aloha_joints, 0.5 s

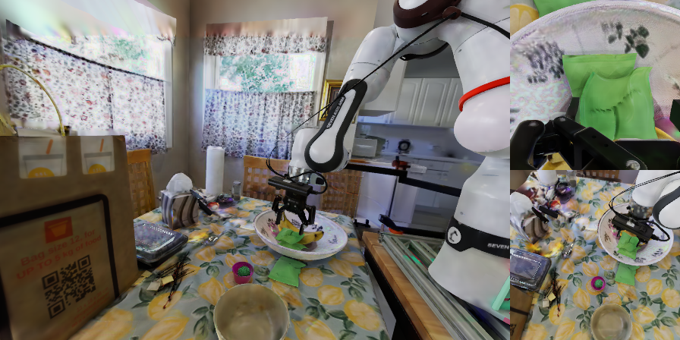R joints -63 26 27 -146 -15 169 93, 392 -202 80, 10 12 -99, 88 -47 3, 87. Camera 413 462 414, 16 -97 -20, -98 -18 8
[-1.102, 0.459, 0.476, -2.557, -0.254, 2.943, 1.621, 1.00]

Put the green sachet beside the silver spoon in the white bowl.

[-0.499, 0.309, 0.181, -2.627, -0.570, 2.857, 2.173, 1.00]
